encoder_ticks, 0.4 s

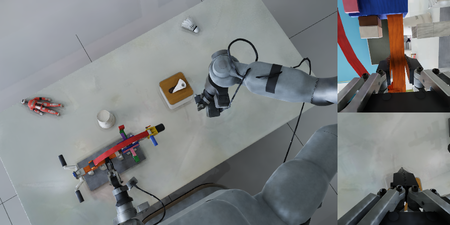R joints -1 21 -54 107 -23 34 -60, 361 -247 191, 0 24 -97, 28 93 23, 0. L joints 88 -71 -1 -81 71 20 -43, 373 149 116, 100 -8 -1, -1 3 -100, 20. Camera 143 0 1365, 21 -12 -97, -48 -88 0
2032,2282,1431,3262,1785,2433,1370,0,3046,1242,2036,1131,2853,2270,1562,20

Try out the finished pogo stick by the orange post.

2032,2282,1431,3262,1785,2433,1370,0,3031,1231,2030,1162,2839,2249,1529,0
